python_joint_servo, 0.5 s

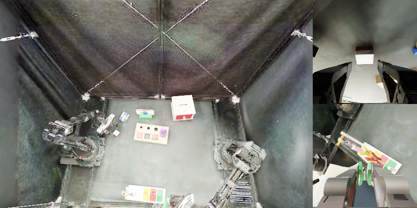R joints 52 11 7 -57 63 -37, -264 -61 218, 24 75 -61, 48 -64 -60, 19. L joints 72 -7 59 -37 51 -47, 137 314 37, -26 -41 -88, 82 -57 2, 46. Camera -231 -4 1239, 44 2 -90, 3 -100 -1
right.servo_j([0.913, 0.198, 0.123, -1.002, 1.101, -0.645])
right.gripper.move(0.019)
left.servo_j([1.263, -0.128, 1.037, -0.640, 0.891, -0.823])
left.gripper.move(0.046)

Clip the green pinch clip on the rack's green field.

right.servo_j([0.857, 0.206, 0.178, -1.147, 0.962, -0.940])
right.gripper.move(0.000)
left.gripper.move(0.047)
